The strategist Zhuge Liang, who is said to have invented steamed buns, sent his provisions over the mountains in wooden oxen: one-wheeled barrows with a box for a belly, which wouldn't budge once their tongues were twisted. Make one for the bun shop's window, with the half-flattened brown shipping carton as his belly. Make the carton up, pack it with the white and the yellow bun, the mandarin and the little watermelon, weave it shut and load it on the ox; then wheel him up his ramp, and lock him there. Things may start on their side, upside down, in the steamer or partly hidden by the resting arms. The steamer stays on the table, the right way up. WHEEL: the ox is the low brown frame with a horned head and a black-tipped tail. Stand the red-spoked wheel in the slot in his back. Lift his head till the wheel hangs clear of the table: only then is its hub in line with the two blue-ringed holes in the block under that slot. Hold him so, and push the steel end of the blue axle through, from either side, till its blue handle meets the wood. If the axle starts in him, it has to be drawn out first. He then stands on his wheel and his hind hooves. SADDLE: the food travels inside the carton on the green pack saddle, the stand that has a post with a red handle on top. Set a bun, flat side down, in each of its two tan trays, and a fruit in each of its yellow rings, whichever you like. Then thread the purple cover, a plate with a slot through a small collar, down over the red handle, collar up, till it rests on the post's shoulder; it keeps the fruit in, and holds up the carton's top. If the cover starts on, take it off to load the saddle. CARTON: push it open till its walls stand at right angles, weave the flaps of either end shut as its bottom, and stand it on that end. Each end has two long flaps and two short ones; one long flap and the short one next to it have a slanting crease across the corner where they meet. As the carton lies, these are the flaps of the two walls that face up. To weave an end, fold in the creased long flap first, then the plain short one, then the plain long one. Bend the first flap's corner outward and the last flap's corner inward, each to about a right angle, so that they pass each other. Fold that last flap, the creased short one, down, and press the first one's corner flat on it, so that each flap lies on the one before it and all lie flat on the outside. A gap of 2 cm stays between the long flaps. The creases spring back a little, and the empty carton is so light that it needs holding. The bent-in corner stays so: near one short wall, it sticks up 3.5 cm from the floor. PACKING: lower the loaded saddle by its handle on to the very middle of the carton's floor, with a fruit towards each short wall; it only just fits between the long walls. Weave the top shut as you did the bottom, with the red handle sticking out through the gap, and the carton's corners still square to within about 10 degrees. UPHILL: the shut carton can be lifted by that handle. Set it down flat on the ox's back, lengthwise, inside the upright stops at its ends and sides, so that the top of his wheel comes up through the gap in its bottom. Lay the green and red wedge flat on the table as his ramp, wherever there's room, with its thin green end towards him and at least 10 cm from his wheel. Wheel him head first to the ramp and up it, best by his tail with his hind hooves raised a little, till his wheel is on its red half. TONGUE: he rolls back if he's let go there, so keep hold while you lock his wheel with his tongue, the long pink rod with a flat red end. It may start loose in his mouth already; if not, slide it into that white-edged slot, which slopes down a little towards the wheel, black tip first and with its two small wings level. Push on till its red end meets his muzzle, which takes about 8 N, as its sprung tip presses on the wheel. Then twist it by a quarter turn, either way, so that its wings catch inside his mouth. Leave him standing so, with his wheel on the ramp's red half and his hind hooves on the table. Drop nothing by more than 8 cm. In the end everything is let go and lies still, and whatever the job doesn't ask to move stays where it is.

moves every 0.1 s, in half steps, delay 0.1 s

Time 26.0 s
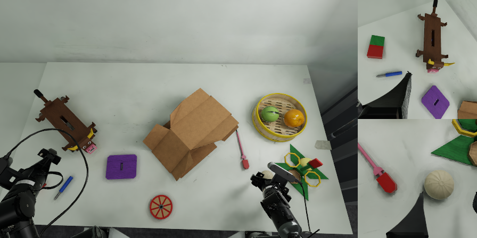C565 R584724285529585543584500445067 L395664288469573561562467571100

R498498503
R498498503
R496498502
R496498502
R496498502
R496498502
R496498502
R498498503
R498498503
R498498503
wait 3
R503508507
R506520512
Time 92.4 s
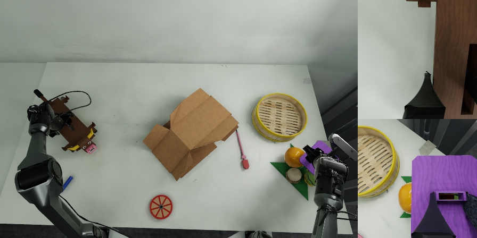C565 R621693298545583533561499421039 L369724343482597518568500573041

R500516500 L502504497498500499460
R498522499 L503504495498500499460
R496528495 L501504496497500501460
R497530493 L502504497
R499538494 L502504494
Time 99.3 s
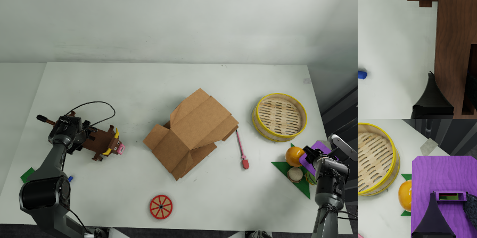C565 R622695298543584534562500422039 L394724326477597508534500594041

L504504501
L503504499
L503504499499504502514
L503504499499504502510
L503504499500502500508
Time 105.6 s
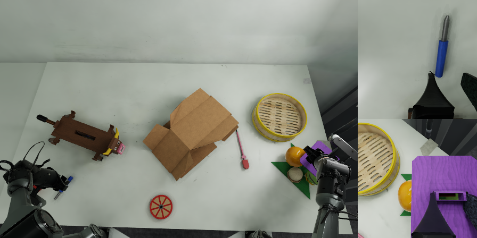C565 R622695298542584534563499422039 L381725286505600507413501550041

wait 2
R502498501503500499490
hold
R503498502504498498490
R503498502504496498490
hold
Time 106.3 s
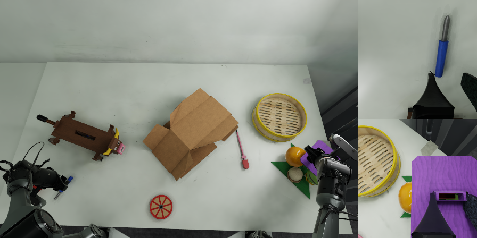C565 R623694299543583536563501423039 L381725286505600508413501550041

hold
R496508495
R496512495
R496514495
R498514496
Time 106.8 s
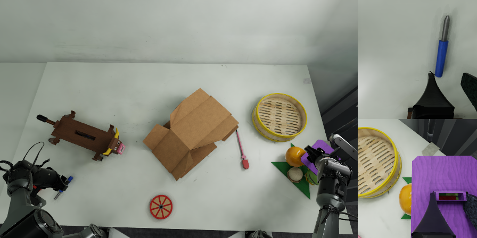C565 R623695299543582537564501423039 L381725286505600508413501550041

R498514496
R499516494
R499516494
R499520494
R499520494
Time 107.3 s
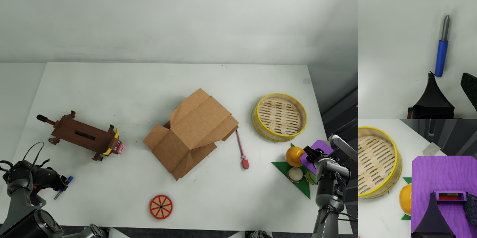C565 R623696299543582538565502424039 L381725286505600508413501550041

R497518493
R497518493
R496520492
R496520492
R496520492
R496520492
R496520492
R496518492
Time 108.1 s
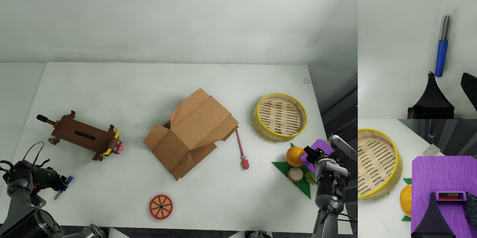C565 R623696299544581539565502424039 L381725286505600508413501550041

R496518492
R496518492
R496518492
R496518492
R496518492
R496518492
R496518492
R495516489
R494514488
R495514487
R495512487
R494512488
R495514489
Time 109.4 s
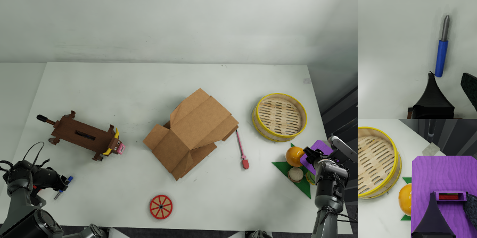C565 R623697298543582538565501424039 L381725286505600508413501550041

R497510493
R497514493
R497514493
R496516495
R499516494
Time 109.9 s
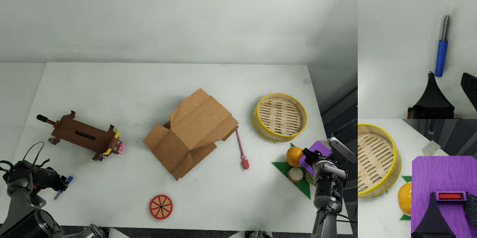C565 R623699298543582538565502424039 L381725286505600508413501550041

R499512494
R499508494
R499504494
R499504494
R499504494
R499504494
R499502494
R499504494
R498502496
R499502494
R499502494
R498502496
R498502496
R498502496
R498502496
R498512496 L499514502
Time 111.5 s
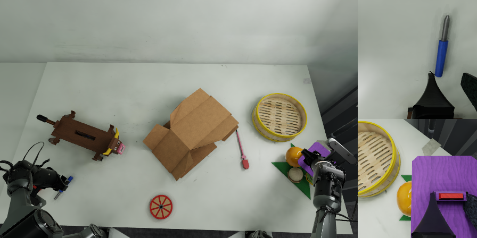C565 R623700298543582538565501424039 L381725286505600508413501550041

R498520496 L499528502
R498526496 L499540502
R498528499 L499544502
R498524499 L501540503
R500520500 L501534503
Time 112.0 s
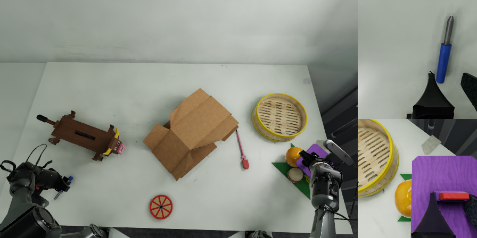C565 R623704298543582537565501424039 L381730286505600508413500549041

R499516502 L502530501
R499514502 L502526501
R499512502 L503526502
R501512503 L503526502
R501510503 L504524501
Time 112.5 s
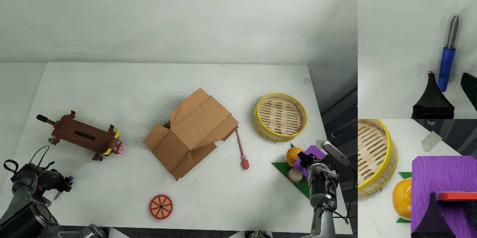C565 R622708297543583537564501423039 L380734286504600508413500549041

R501506503 L503518499
L503512499
L504510501
L506510499
L506510499498500499460
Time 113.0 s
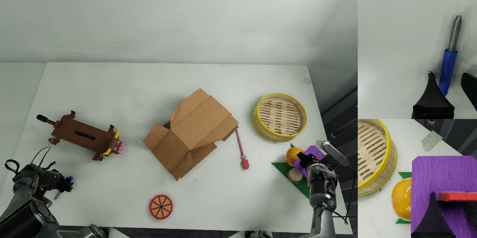C565 R623708297543582537564501423039 L380735286504600508413500549041

L506508499498500499460
L503508499498500499475
L503506499498500499487
L503506499498500499488
L503506499497502498488
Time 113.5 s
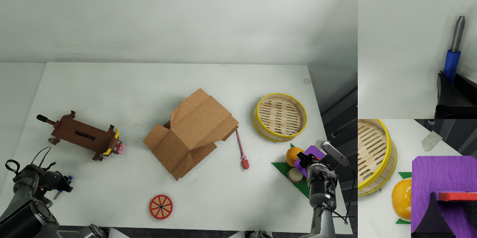C565 R623708298543582537565501424039 L380736286504600508413500549013

L503506499
L503506499
L502506501
L502506501
L502506501
L502506501
L502506501
L503506499
L503506499
L503504499
L503504499
L503506499
L503506499
R500500500500500500522 L503492499
R500500500500500500522 L503478499
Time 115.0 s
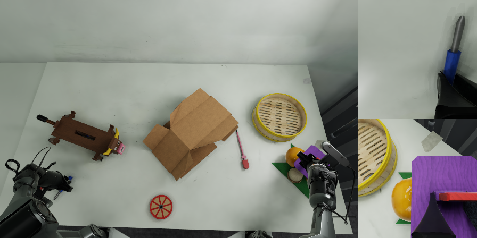C565 R623708298543582537565501424042 L380736286505600508413500549013

R497486498500500500518 L501466503500506500490
R494474488 L501458503500512500490
R488450482 L501460506502524501490
R484424477 L501466506501534503490
R482412480502500497500 L503472507502542504490
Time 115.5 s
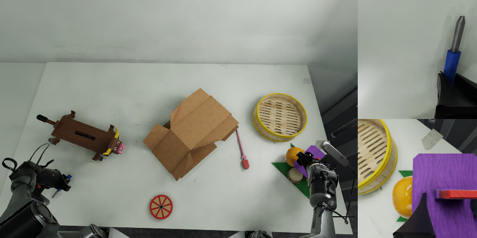C565 R621706296541584535564501423060 L381731287507600506418502557013

R479410488506496495500 L502476508502546504490
R470434491507488493500 L502478508502550504490
R460454492507480493500 L500480510501552503490
R444474493510470492500 L502484508501552503490
R431490491510462492500 L500486507499552502490
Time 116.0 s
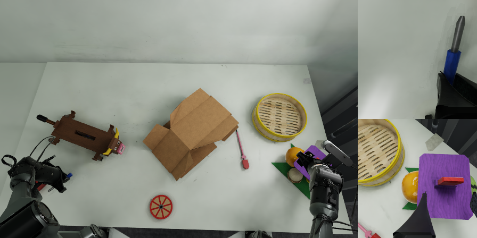C565 R615698295539583540570501429060 L381729290508600506440500580013

R421496494513458492488 L501490506499552502490
R418494499516454491488 L503490507499552502490
R418494499517452490494 L503490507499552502490
R417496501518452488500 L502490508499552502490
R427500503517456483500 L500490507500552500490
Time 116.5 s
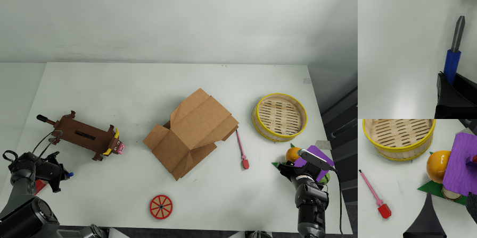C565 R597702293526579556589503454048 L382728292509600503472500596013

R438502506515462479500 L500492507500552500490
R448508508517464473500 L500492507499552502490
R453512511519466469500 L502492508501552503490
R452518513522466476500 L502492508501552503490
R448522515523464484500 L500492507499552502490
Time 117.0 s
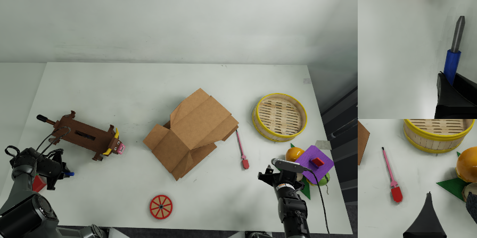C565 R585710294520572566598491480048 L383728294509600500506500600013

R453516516520466489500 L500492507499552502490
R457514516515472496500 L500492507499552502490
R465506515512478496500 L502492508499552502490
R475504512509482497500 L502492508501552503490
R473506511507482500500 L500492507501552503490
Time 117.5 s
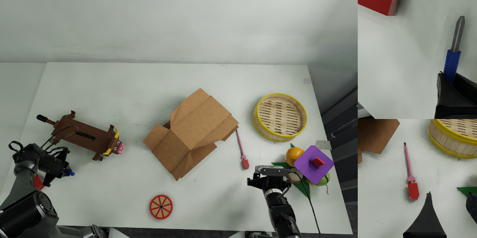C565 R577716295509566575600491495048 L383728296509600496540500591013

R470510511506480502500 L500492507501552503490
R462518513504476508500 L499492509499552502490
R456522514501476513500 L499492509499552502490
R460518512500480514500 L499494509499552502490
R472510509499486512500 L500494507500552500490
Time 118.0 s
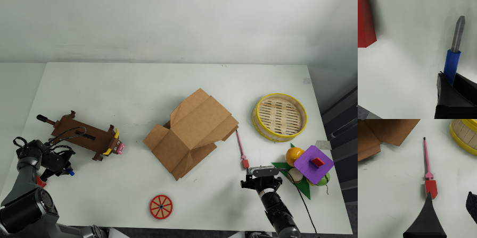C565 R568723297494568573599498511048 L384728297507600494570500572013

R488500506503492507500 L499494509500552500490
R498492506 L499494509501552503490
R503488507 L500494510501552503490
R505488506 L499494509501552503490
R505488506 L498494510501552503490
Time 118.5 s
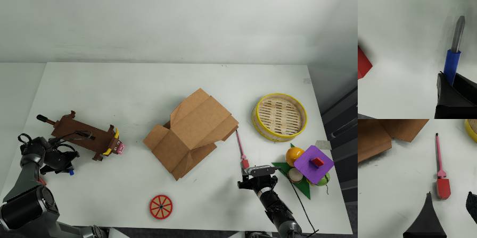C565 R566724297488568573599502515048 L385729299505600492590499543013

R505488506 L496494512501552503490
R505488506 L498494513502552501490
R505488506 L498496513502552501490
R505488506 L498496513503552502490
R505488506 L498496513502552504490
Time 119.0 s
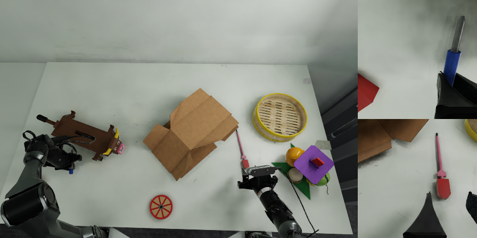C565 R566724297488568573599502515048 L385730301503599490600498509013

R505488506 L495498514502550504490
R505488506 L496500517503550502490
R505488506 L495500518505546503490
R505488506 L495502518505544503490
R505488506 L494506515505536503490
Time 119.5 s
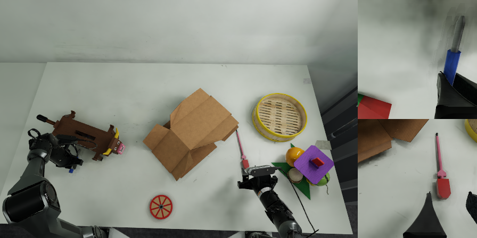C565 R566724297488568573599502515048 L386731302500599490597498477013

R505488506 L495512511503528502490
R505488506 L495510507503518502490
R505488506 L498510503503510502490
R505488506 L497512501
R505488506 L498514499
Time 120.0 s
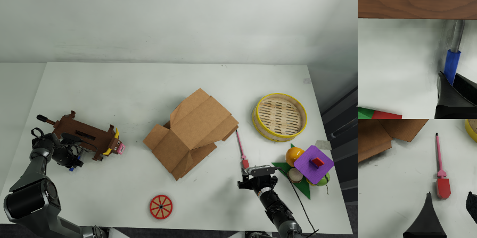C565 R566724297488568573599502515048 L385734304498600492594499466013

R505488506 L498516499
R505488506 L498510499
R505488506 L498504499
R505488506 L498504499
R504490505 L498504499
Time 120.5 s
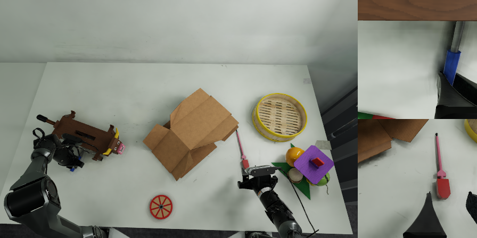C565 R566724297488568573599502515048 L385736304498600492594499465013

R504490505
R504490505
R504490505
R504490505
R504490505
R504492505
R504492505
R504492505
R504492505
R504492505
R504492505
R504492505
R504492505
R504492505
R504492505
R504494505
R503496502
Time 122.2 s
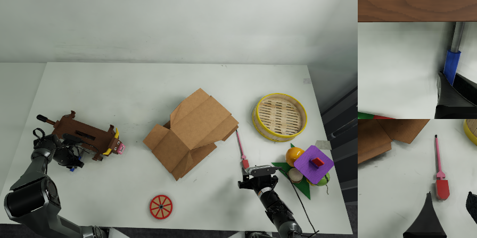C565 R567723297488567573599501514048 L385736304498600492593499464013

R503496502
R502496501
hold
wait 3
R503508495 L499504497499500502524
R505516489 L499504497499500502524
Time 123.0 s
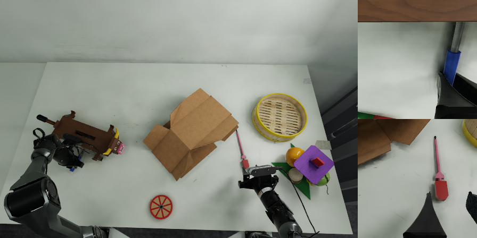C565 R567723297489567574599501514048 L385736304497600492593499464018

R505526493 L500488500500500500518
R499536497 L500472500
R498538510499502502500 L500450500
R496538519 L499428504
R495536525 L506426502504494498500
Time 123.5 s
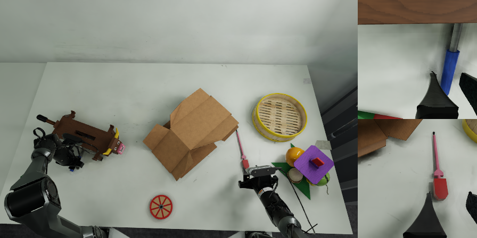C565 R568728299490567574599501513048 L385733304497600491593499464036

R494534530 L513436499505488496500
R494528530501502498500 L523450492507480490500
R494522530 L531456487510472485500
R496512519 L540458484513464482500
R499506512 L546460476513458477500
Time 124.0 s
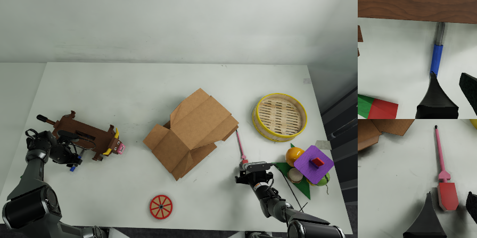C565 R567734304491567573599501511048 L389724304502600496596497474036

R499502504 L550462474514456476500
R499502502 L551460472514454476500
R499502502502498501460 L551460475514454476500
R499502502502498501460 L550460476514454476500
R497504501502500501467 L550462476515456474500
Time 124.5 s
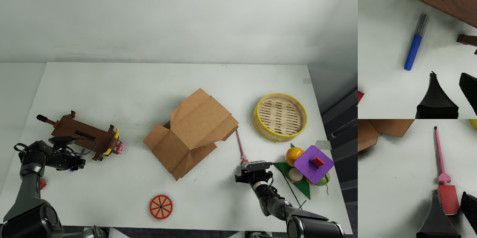C565 R567734304491567574599501512021 L398719299516598508599484502036

R497504501500500500480 L550462476515456474500
R497504501500500500480 L549460478514456476500
R500504500500500500480 L550460481516454477500
L547462481515456479500
L546464483514458480500
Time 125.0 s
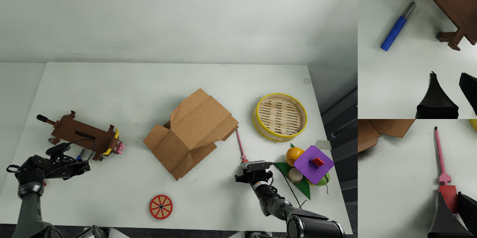C565 R567734304491567574599501512021 L408713294525594523591469528036

R497504501 L538472490512460489500
R496504499 L534476497511462498500
R498504499 L533480501512458504500
L535482502514456505500
L535484502518454503500
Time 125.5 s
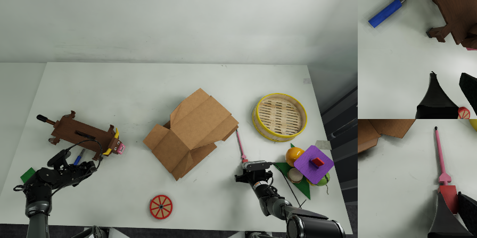C565 R567734304491566574599501512021 L415710292519592535579465550036

L534484504520452499500
R498504499 L534484504525454493500
L531484504525456488500
L531482504527458482500
L531482504528460478500
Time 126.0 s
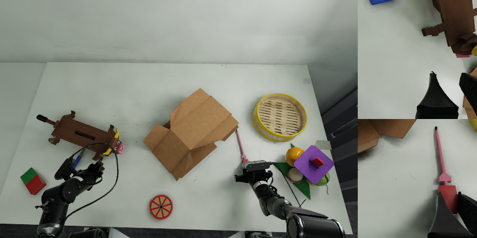C565 R567734305490566574599501512021 L423710292510586550560455566036

L529482503528464473500
L529482503528468471500
L518482505519478479500
L517482504518482478500
L517482504516484480500
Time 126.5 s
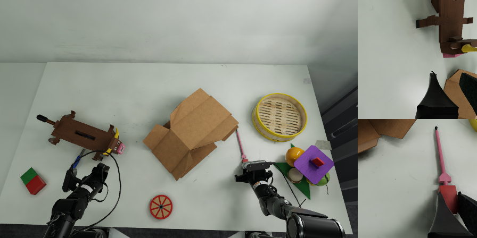C565 R567734305491566574599501512021 L428709292511577563537438569036

L518484503518484478500
L512484504511488484500
L509484504511488484500
L512484504513488482500
L513486502513490482500
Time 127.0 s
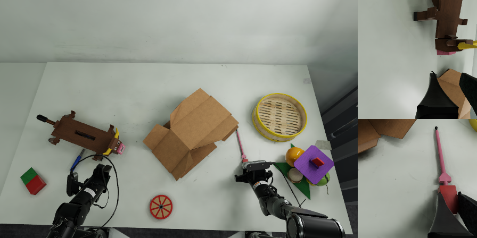C565 R567734305491566574599501512021 L431708293514571569523430568036

L510486502510492485500
L508484503509494487500
L505484503508496491500
L503486502506498495500
L502488501505498496500
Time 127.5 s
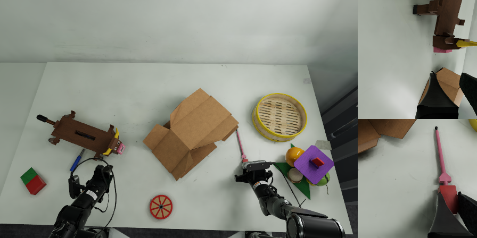C565 R567734305491566574599501512021 L433708293516568572515427566036

L502488501507498497500
L499488502
L499488502
L499488502
L499488502
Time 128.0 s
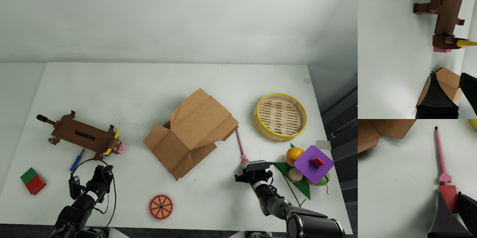C565 R567734305491566574599501512021 L433708293516567572514426566036

L499488502
L499488502
L501488503
L499488502
L499488502
L499488502
L499488502
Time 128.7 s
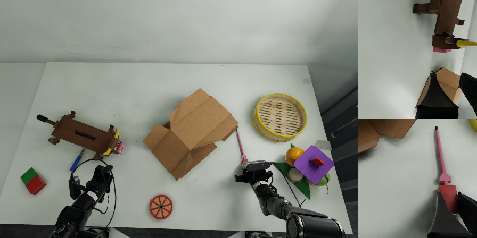C565 R567734305491566574599501512021 L433708293516567572514426566036

L499488502
L499490502
L499490502
L499490502
L502494501
